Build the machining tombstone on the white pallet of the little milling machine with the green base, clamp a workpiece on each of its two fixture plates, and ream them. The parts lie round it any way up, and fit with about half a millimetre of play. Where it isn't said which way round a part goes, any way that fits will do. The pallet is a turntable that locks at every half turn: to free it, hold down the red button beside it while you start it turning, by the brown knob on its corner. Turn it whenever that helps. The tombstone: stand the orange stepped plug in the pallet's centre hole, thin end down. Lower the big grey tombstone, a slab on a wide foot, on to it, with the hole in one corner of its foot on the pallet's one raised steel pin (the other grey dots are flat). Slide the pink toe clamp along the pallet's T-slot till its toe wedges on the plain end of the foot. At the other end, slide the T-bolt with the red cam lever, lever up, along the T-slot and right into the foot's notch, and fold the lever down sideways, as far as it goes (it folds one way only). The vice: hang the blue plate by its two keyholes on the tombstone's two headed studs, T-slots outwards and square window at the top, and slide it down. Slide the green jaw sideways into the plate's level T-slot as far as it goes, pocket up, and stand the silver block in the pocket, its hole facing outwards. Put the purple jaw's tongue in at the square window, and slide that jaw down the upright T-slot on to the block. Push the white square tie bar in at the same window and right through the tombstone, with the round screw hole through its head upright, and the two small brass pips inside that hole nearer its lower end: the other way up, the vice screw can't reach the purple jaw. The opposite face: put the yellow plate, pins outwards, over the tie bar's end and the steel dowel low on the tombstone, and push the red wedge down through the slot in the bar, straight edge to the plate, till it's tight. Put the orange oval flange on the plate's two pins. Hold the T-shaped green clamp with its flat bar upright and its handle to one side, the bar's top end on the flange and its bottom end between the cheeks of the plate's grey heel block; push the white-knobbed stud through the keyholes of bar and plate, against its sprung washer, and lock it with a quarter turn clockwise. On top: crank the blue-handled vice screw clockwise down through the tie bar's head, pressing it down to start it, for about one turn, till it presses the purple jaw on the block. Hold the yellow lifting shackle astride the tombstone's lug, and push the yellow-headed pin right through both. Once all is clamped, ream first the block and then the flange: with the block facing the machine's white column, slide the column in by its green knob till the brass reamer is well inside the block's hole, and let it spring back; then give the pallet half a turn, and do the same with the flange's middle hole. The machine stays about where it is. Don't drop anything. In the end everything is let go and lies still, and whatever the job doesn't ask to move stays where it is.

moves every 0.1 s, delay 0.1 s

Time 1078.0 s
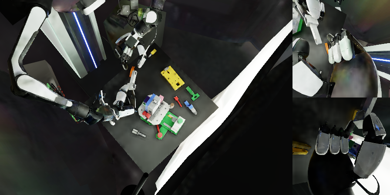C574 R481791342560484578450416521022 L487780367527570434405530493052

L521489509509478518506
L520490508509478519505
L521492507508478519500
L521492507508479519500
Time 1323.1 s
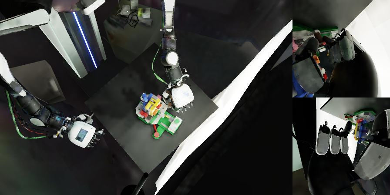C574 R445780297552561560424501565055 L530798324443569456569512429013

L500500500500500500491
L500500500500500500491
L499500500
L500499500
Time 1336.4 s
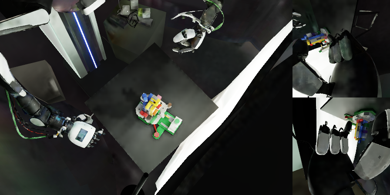C574 R445780297552561560424501565055 L535773390434493425504599488054

hold
hold
hold
hold
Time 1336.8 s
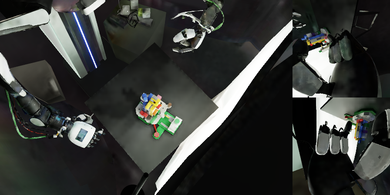C574 R445780297552561560424501565055 L535773390434493425504599488054

hold
hold
hold
hold
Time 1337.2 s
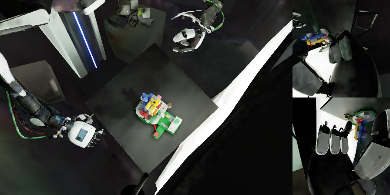C574 R445780297552561560424501565055 L535773390434493425503599488054

hold
hold
hold
hold
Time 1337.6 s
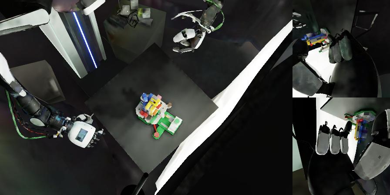C574 R445780297552561560424501565055 L535773390434493425504599488054

done
